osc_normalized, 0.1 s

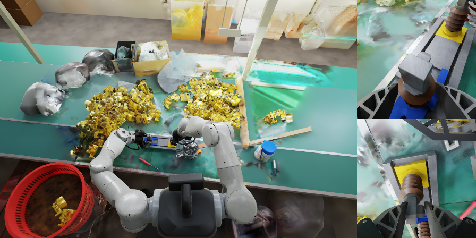R 496 49 115, 15 38 -91, -94 34 -1, 25. L 529 216 57, 25 -66 -71, -94 -35 0, 49. Camera -119 31 1310, 54 -2 -84, -5 -100 -1

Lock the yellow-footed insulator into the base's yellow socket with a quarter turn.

[0.000, 0.003, 0.000, 0.003, 0.001, -0.144, 1.00, 0.000, 0.000, 0.000, 0.000, 0.000, 0.000, -0.19]
